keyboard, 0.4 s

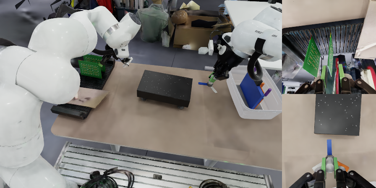R 334 582 600, -34 94 6, 17 0 98, 19. L -220 644 789, -57 81 13, -23 0 -97, 27. Camera 798, 0 76 65, 100 0 0

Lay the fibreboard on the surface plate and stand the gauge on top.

R> a78 r29 w38 x19 L> a60 r28 s17 k8 q16 l6 z9
